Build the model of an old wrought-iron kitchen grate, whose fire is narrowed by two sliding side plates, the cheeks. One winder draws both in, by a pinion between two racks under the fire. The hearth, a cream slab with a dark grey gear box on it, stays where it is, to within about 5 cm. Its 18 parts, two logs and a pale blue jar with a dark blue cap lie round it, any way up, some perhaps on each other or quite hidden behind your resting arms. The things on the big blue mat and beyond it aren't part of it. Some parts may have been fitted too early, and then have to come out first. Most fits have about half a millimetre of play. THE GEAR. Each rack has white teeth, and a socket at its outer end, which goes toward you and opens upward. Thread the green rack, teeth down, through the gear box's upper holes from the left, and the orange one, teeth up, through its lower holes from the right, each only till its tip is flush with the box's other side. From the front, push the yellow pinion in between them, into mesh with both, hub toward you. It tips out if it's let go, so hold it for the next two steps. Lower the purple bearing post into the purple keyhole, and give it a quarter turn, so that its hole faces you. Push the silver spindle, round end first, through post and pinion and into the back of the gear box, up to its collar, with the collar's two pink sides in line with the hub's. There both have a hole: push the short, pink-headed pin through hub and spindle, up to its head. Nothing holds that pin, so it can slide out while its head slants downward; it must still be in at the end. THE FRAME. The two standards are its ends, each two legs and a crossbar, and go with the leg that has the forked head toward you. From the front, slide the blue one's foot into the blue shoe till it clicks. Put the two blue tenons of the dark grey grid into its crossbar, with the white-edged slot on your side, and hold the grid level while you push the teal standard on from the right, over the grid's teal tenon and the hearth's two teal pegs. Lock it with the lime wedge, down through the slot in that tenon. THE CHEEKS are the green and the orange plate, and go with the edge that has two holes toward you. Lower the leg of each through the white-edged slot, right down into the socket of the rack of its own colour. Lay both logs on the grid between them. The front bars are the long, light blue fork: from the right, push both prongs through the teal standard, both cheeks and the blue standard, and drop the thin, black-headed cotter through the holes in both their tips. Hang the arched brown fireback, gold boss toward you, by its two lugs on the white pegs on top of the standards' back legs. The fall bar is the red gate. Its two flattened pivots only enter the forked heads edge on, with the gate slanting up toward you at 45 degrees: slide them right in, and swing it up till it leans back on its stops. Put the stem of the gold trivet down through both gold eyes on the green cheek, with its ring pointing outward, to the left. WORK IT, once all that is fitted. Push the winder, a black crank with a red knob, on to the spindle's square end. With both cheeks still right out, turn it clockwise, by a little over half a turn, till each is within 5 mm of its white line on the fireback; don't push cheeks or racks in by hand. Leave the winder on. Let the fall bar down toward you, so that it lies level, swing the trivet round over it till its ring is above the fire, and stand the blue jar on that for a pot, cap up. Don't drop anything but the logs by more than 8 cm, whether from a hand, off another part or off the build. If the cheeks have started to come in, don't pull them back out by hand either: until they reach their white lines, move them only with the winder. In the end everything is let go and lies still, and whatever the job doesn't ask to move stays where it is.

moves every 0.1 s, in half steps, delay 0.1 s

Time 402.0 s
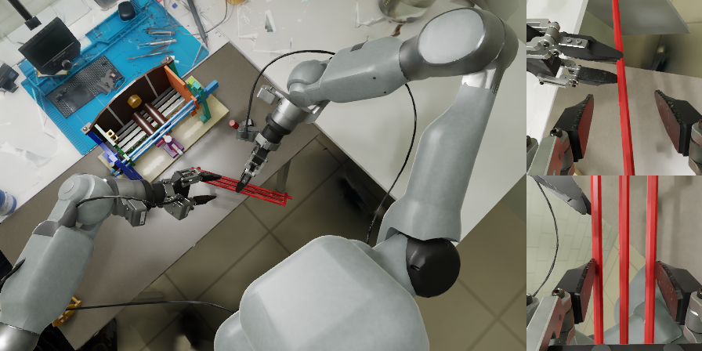C574 R486750311451560437512577563051e582639340 L474743310576560525473564428050e390680208

L514510504498500499481
L526520510496500498481
L533524509497502496488
L528526506
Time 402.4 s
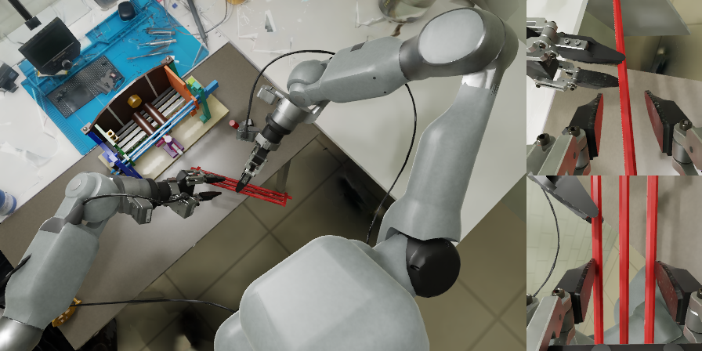C574 R486750311451560437512577563051e582639340 L478746311576560524473564428033e390682210

L523522507
L522518506e503526512
L516512503e504524506
L514506502
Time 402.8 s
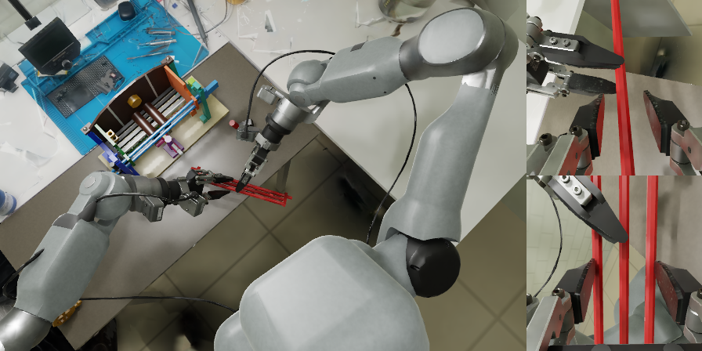C574 R486750311451560437512577563051e582639340 L482750312576560524473563427032e390685214

L507502503
L504500502
hold
hold
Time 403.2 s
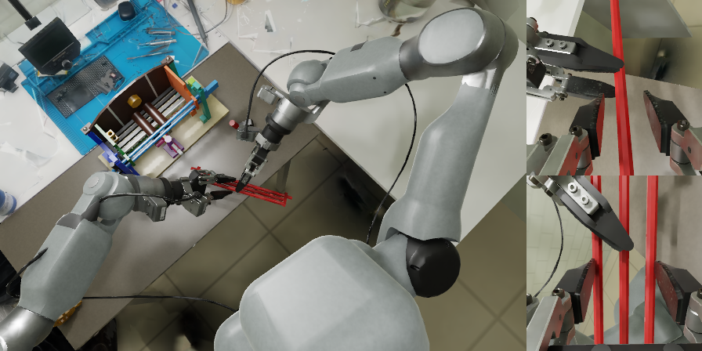C574 R486750311451560437512577563051e582639340 L483750312576560524473563427032e390686214

hold
L502498501500500500467
L502498501500500500467
L502498501500500500480
L500502500500500500493
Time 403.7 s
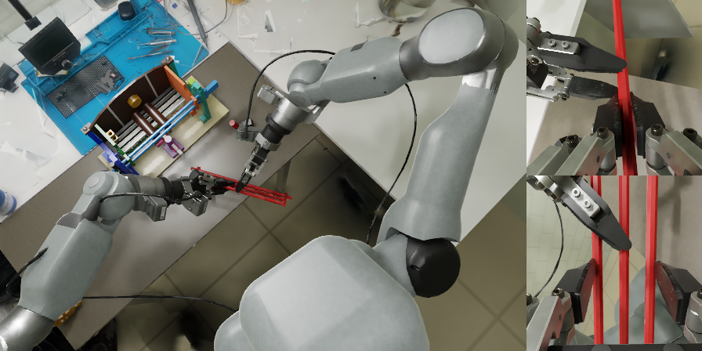C574 R486750311451560437512577563051e582639340 L483750312577560524474563427008e390686214

L500502500500500500493
L500502500500500500493
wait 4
R500500500500500500516
R500500500500500500516
R500500500500500500513
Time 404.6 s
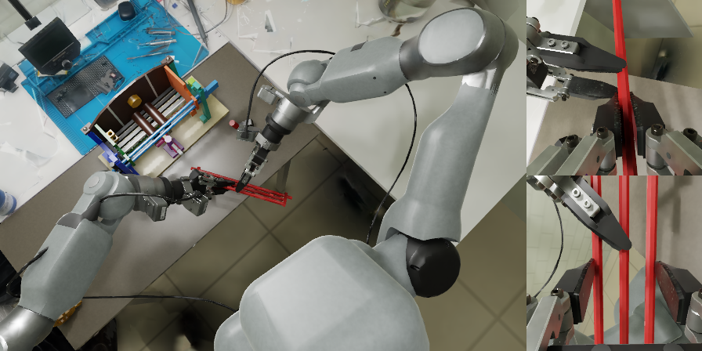C574 R486750311451560437512577563057e582639340 L483750312577560524474563427008e390686214

R500500500500500500505
hold
hold
hold
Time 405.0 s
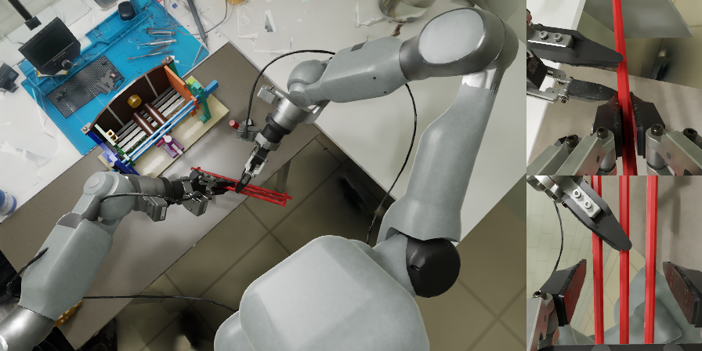C574 R486750311451560437512577563066e582639340 L483750312577560524474563427008e390686214

R509492509500498500500
R519482520
R520480527
R519480526e484466486
R511488514e476470491
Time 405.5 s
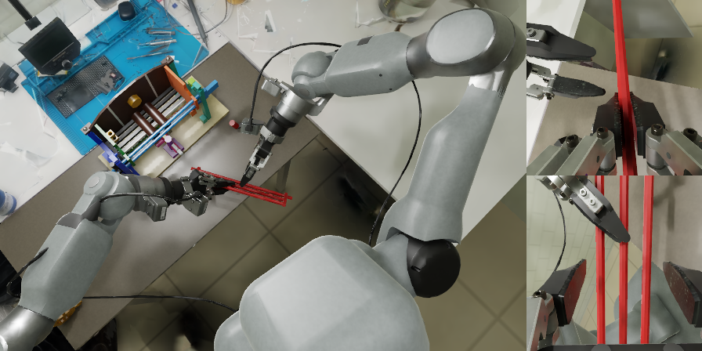C574 R489747315451559436511577563066e584638338 L483750312577560524474563427008e390686214

R506500507
hold
hold
hold
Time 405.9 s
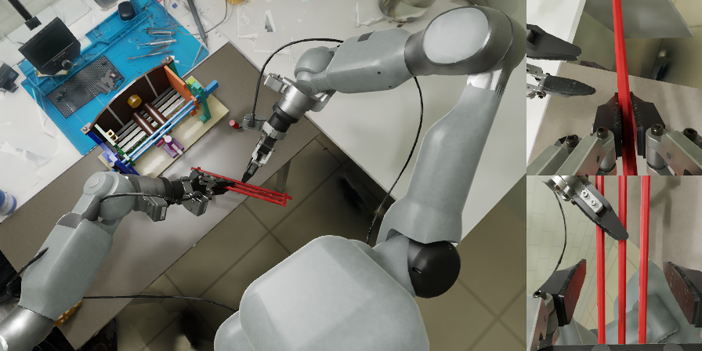C574 R490746316451560437512577563066e582634337 L483750312577560524474563427008e390686214

R504490520507500510514 L481490493499494506493
R506480540516502518514 L461480489501490512493
R508468568524506529510 L439464478501484516493
R507460580530508534500 L429458473500480518493
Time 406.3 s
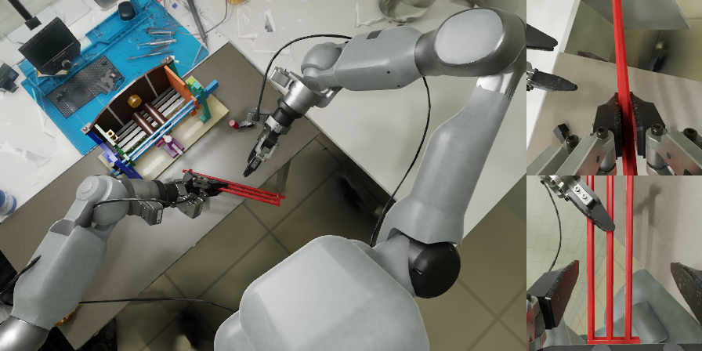C574 R490743322445560442505572569078e588635335 L477748311572564528474561425008e390683208

R510450597536510541500e585514469 L417446470501476521493
R510442611542508548500e586526472 L411442469503474521493e512482399
R516442618541508550500 L409432482506466516493e517492398
R516444618542510548500 L412426494509460509493
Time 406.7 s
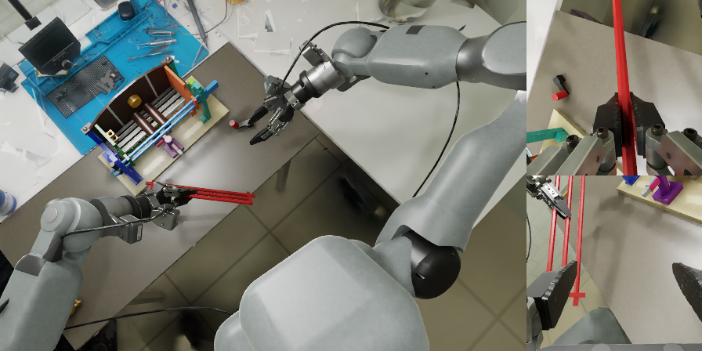C574 R492733343424551461489549586080e605639330 L458739305555573540481558421008e391678189

R514450608537510544500 L429422524516452494493
R512454598534508540500 L445418552524446482493
R509462586530506534500 L469434563522448482493
R509468575524506529500 L487448571519450482493
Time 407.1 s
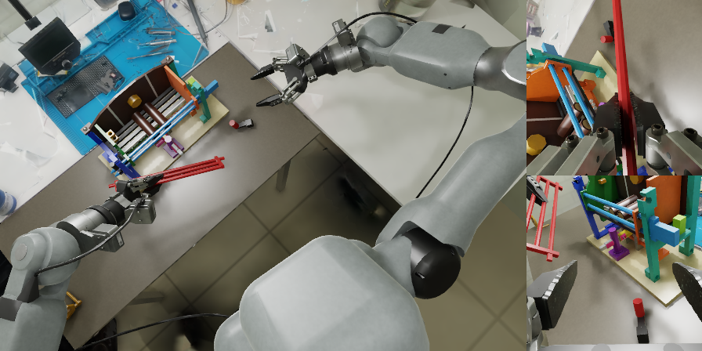C574 R494722364408532477483519597080e615649328 L444723313539564567515567427008e395677175

R507476556518504522500 L507464570516460485493
R508484545515504516500 L517474563511468490492
R504486533512502512500 L518482550508476493493
R503488526508502511500 L518486537505482494493e489518543
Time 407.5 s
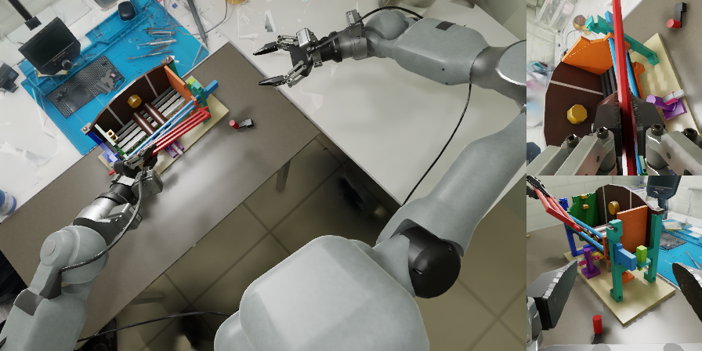C574 R495717375404521483484503599080e615654330 L443715327522553582542571443008e393678180

R502494514504502506500 L511492527504486495492e491518533
R500498504 L511490523504490495493
L507494512
Re508512497 L505496504
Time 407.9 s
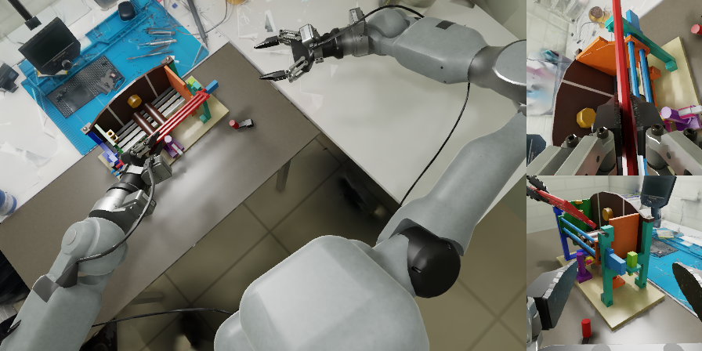C574 R496716377403518485484500599080e615655331 L444714333515550585550571450008e392680186

Re508512497
hold
hold
hold
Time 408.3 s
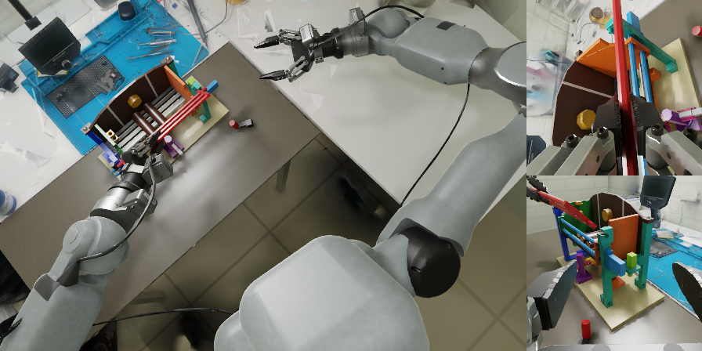C574 R496716377403517485485500599080e615656330 L444714333515550585550571450008e391680187

hold
hold
hold
hold
hold
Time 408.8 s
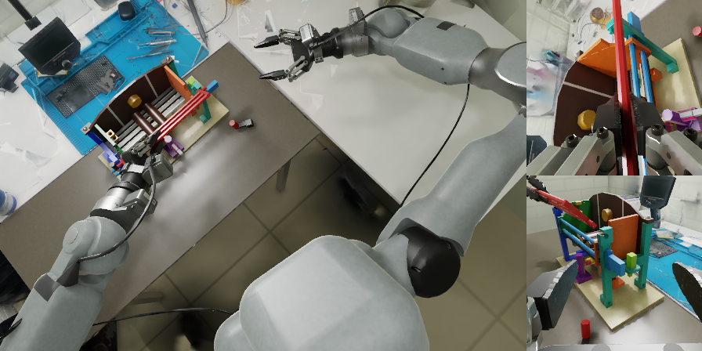C574 R496716378403517485485500599080e616656330 L444714333515550585550571450008e391680187

L499504497498500504492
L495508496497498507492
L496508498
L500506500
L497506501
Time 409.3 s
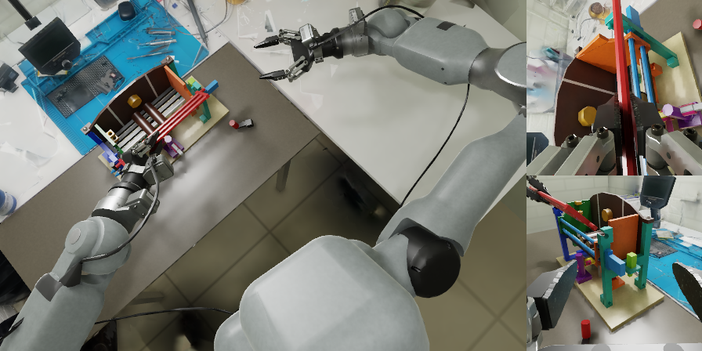C574 R496716377403517485485500599080e616656330 L444714333513551585548572450008e391680187

L496508503
L496508503
L496508503e499488502
L498506504e498486504
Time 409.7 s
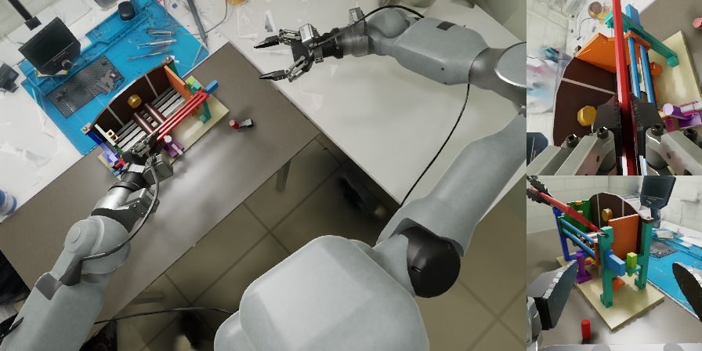C574 R496716377403517485485500599080e616656330 L443715334513551585548572450008e391680188

L498504504
L500504504
L500506504
L496506503499500497493
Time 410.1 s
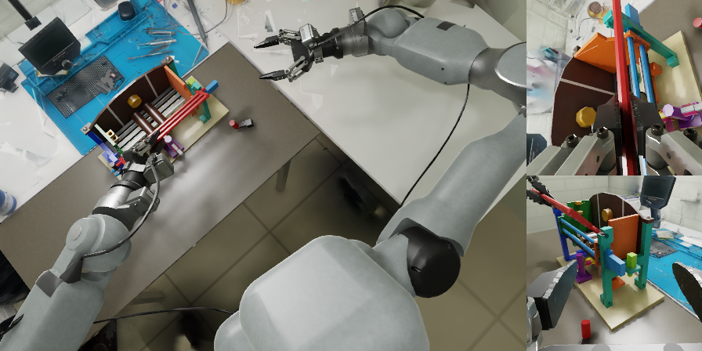C574 R496716377403517485485500599080e616656330 L444715334513551585548572449008e391679188

L493508501500502496492
L492508503
L492510503501500498492
L495508502502500496492
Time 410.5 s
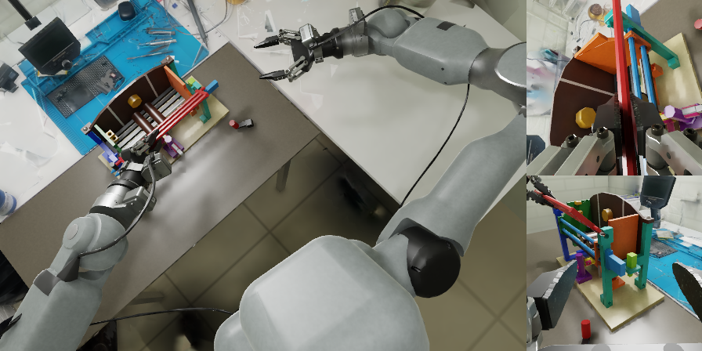C574 R496716377403517485485500599080e616656330 L443716335515550585549571450008e391679188

L493510501e500490496
L493510501e500488500
L493506501
L495506502
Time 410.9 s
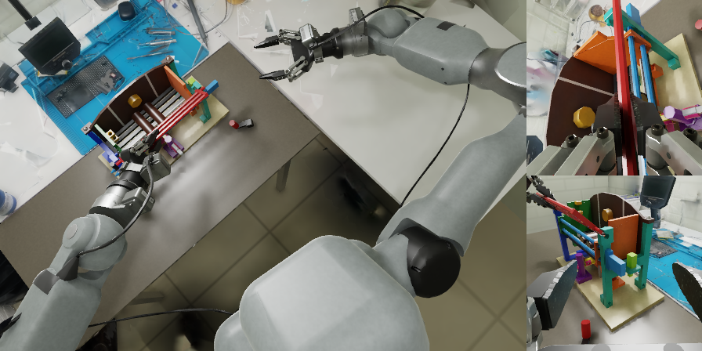C574 R496716377403517485485500599080e616656330 L443717335516549586549571450008e391678188

L494506504
L493508506
L493508506
L491510505
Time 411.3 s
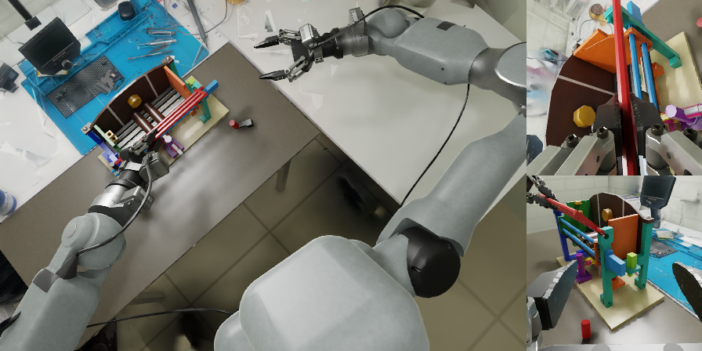C574 R496716377403517485485500599080e616656330 L442718336516549586550571450008e391678188

L489512504
L489512504
L494508504
L496508505
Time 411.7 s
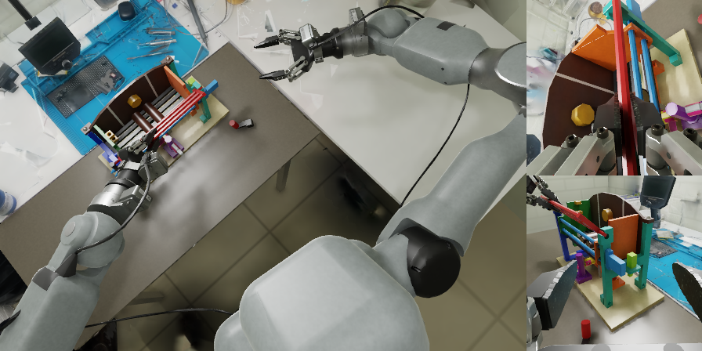C574 R496716377403517485485500599080e616656330 L441719337516549586549571450008e391678188

L494508504
L495506502
L495506502
L497504501
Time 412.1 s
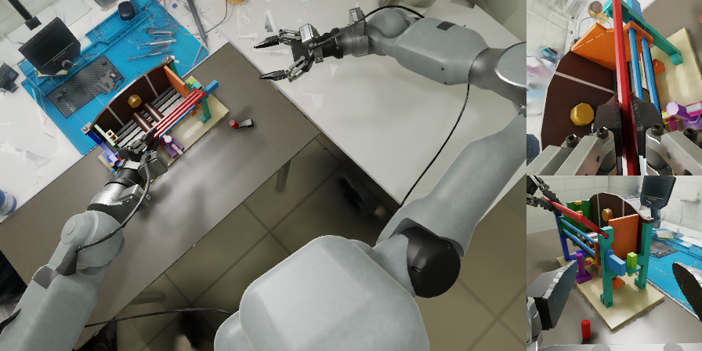C574 R496716377403517485485500599080e616656330 L441720337516549586549571450008e391679189

L497504501
L496504500
L496504500
L496504500
L496504500
L498502499
L499498497
L498500499
L497502501
L497504501
